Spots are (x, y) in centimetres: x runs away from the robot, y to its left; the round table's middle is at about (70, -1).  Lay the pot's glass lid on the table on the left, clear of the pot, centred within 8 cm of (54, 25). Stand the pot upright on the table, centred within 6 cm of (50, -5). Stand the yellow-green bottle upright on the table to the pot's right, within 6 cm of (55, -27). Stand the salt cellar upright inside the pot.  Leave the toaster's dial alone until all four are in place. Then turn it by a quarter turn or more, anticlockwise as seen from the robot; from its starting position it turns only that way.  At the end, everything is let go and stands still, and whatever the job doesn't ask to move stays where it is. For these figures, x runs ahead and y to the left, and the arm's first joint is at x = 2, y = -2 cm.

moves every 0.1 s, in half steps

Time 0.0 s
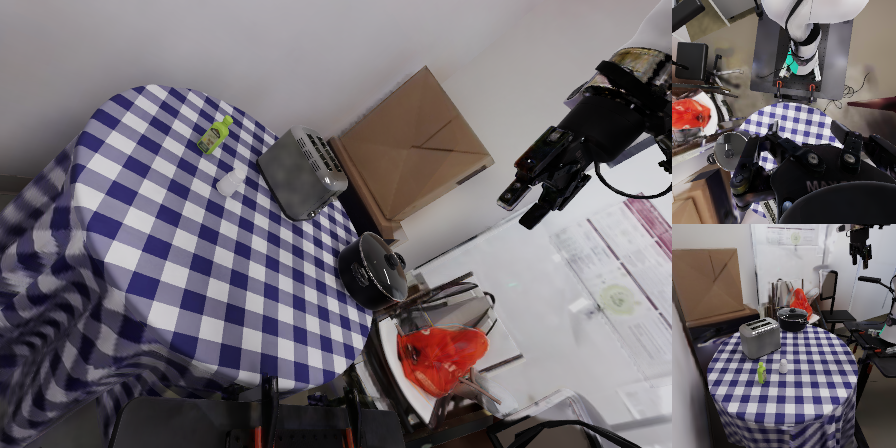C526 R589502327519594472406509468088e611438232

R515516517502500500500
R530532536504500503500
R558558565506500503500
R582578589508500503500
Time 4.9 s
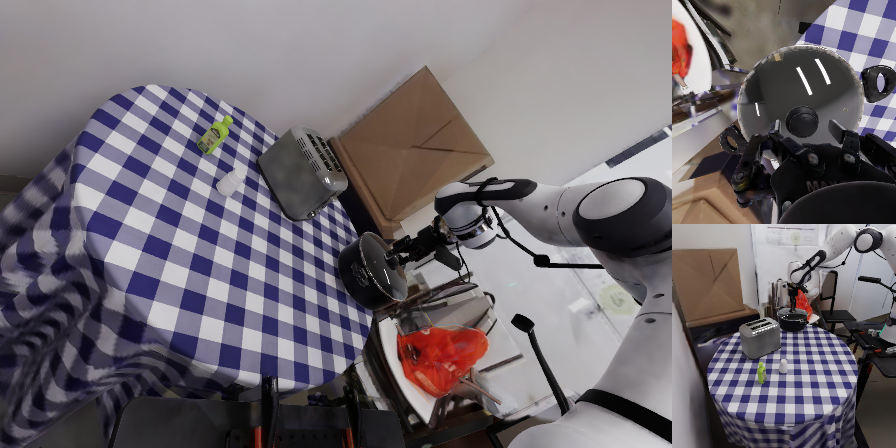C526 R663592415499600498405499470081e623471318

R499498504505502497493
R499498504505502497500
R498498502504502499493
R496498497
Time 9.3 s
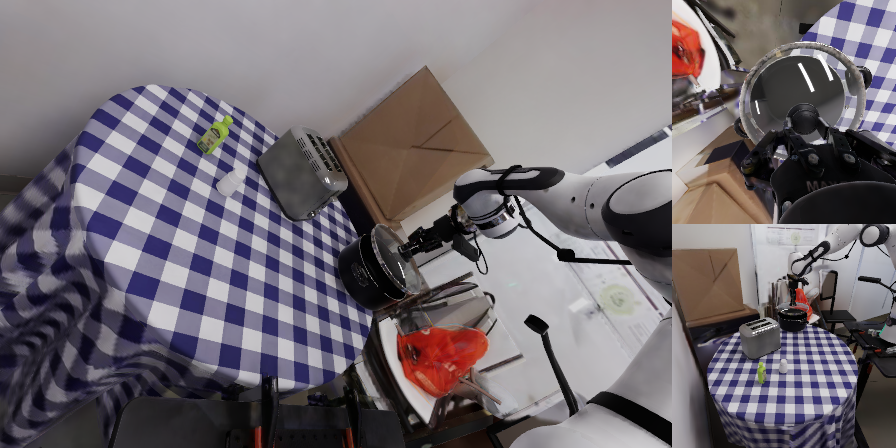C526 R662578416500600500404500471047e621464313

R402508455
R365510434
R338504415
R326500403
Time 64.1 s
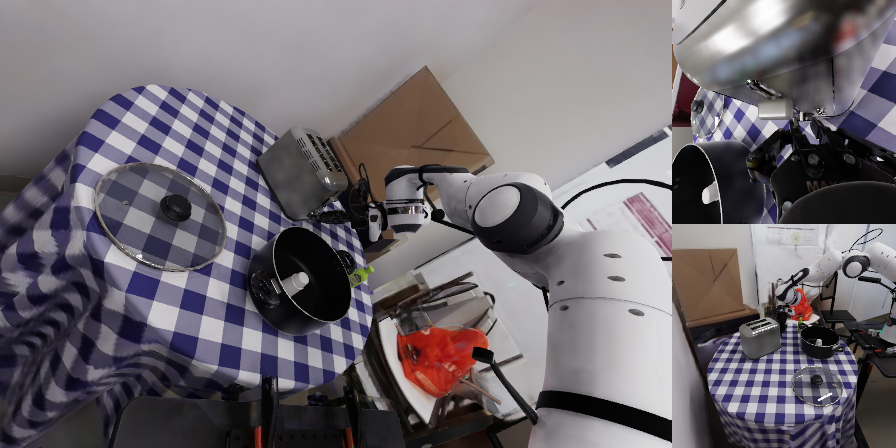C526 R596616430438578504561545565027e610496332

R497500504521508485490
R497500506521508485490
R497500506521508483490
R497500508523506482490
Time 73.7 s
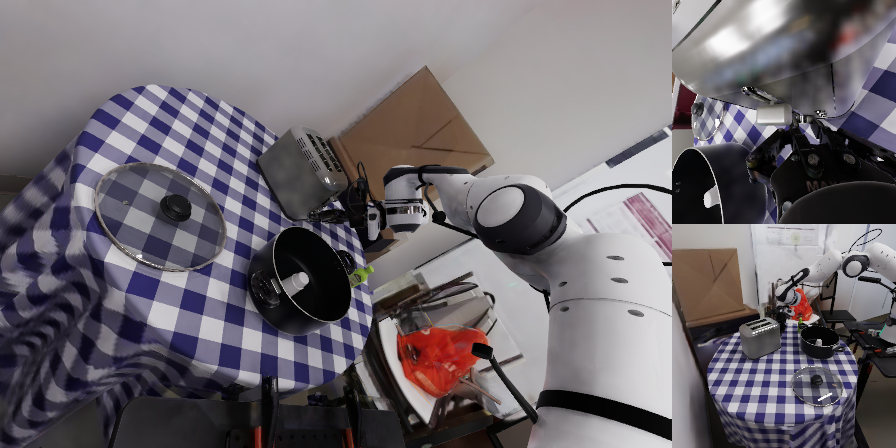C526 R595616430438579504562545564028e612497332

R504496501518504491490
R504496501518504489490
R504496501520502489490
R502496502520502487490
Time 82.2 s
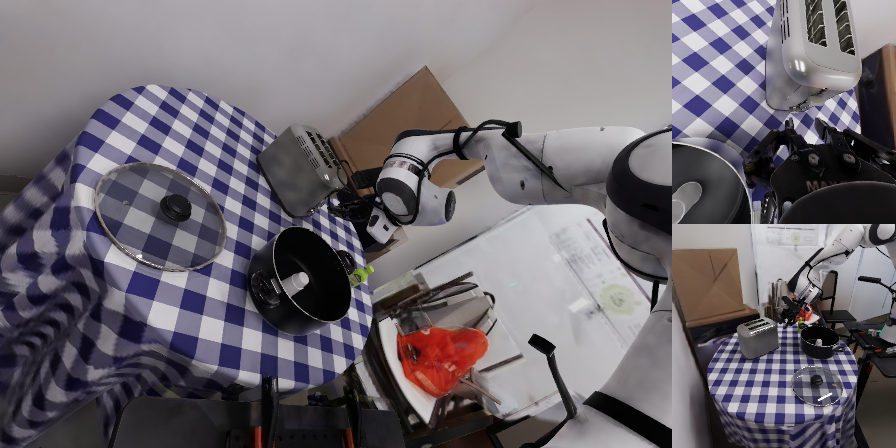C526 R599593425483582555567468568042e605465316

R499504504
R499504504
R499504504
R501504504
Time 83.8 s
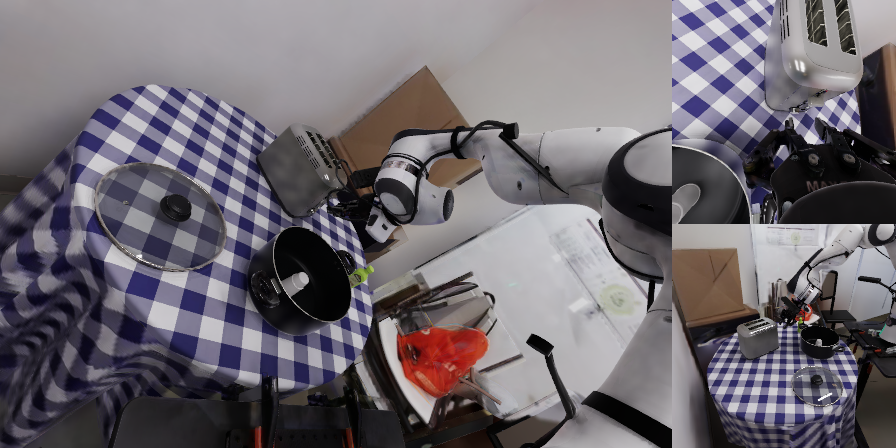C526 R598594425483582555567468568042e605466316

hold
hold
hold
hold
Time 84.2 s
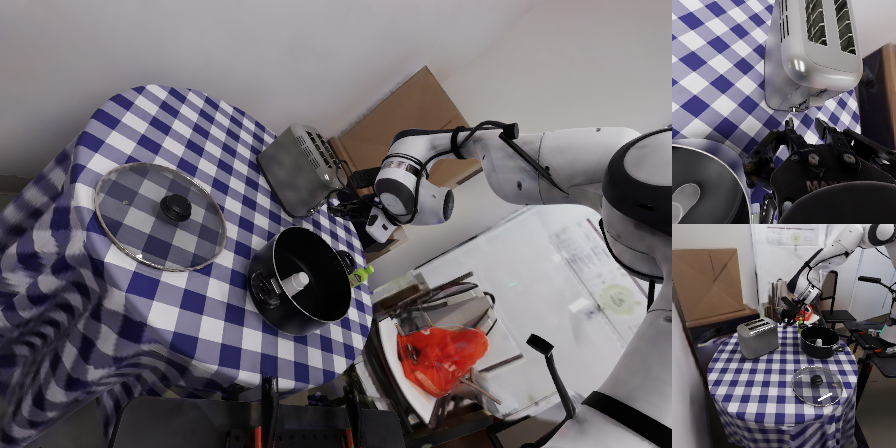C526 R599594425484582555567468568042e605466316

hold
hold
hold
hold
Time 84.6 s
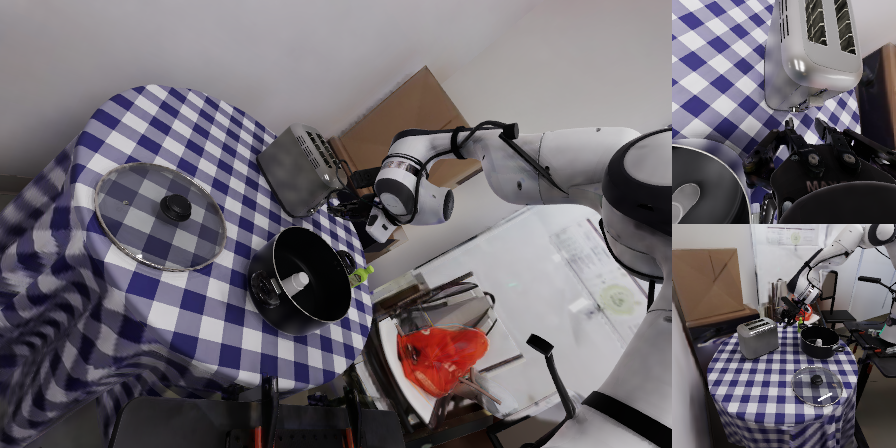C526 R599594425484582555567468568042e605466316

done
